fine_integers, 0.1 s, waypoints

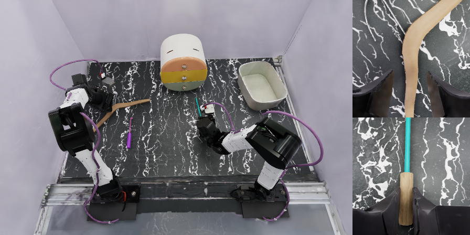R 318 -83 19, 85 13 -51, 15 -99 1, 17. L 409 394 61, 48 -30 -83, -52 -85 1, 48. Camera -178 25 951, 50 2 -86, 0 -100 -3
31780,-8267,1877,-26669,-2048,-15123,1656,40905,39351,6150,27495,-7656,8416,4845

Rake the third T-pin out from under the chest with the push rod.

31729,-8304,6348,-26629,-1952,-15139,0,40883,39403,6158,27506,-7651,8306,4888
